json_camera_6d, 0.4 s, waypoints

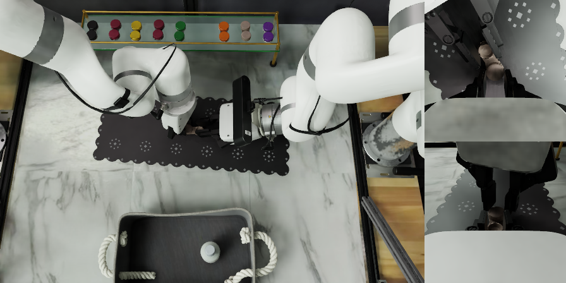R -29 -36 1026, -94 10 33, 2 -94 34, 21. L -76 -42 1031, 1 34 94, -45 84 -30, 27. Camera 978, -1 -34 -94
{"right": {"position": [-0.029, -0.036, 1.026], "rotation": [-0.349, -0.323, -0.880, 0.015, -0.941, 0.339], "gripper": 0.021}, "left": {"position": [-0.076, -0.042, 1.031], "rotation": [0.893, 0.420, -0.161, -0.450, 0.842, -0.298], "gripper": 0.027}}

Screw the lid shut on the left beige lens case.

{"right": {"position": [-0.029, -0.035, 1.026], "rotation": [-0.349, -0.323, -0.880, 0.017, -0.941, 0.339], "gripper": 0.015}, "left": {"position": [-0.074, -0.044, 1.033], "rotation": [0.639, 0.722, -0.268, -0.769, 0.604, -0.209], "gripper": 0.020}}
